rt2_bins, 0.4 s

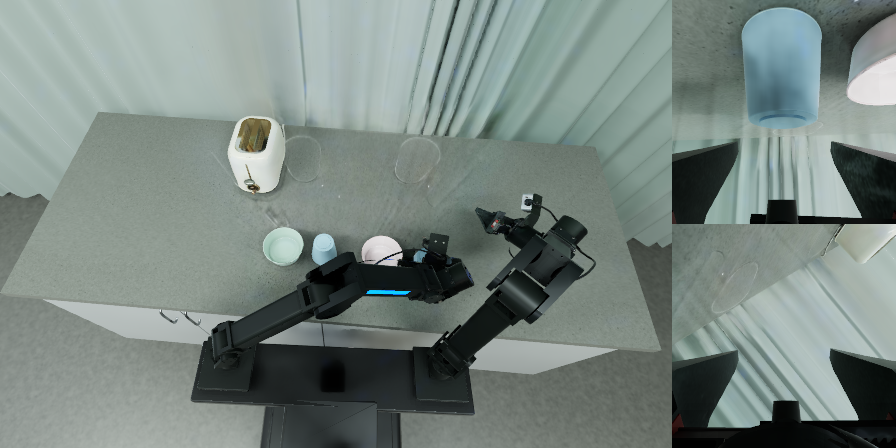R 361 -383 234, 77 55 -33, -25 74 63, 83. L 298 -252 110, 81 -10 -58, 14 99 2, 81. Camera -155 -8 1072, 49 2 -87, 5 -100 0

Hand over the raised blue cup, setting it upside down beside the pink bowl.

0 128 128 128 128 128 128 0 123 137 143 128 128 128 0
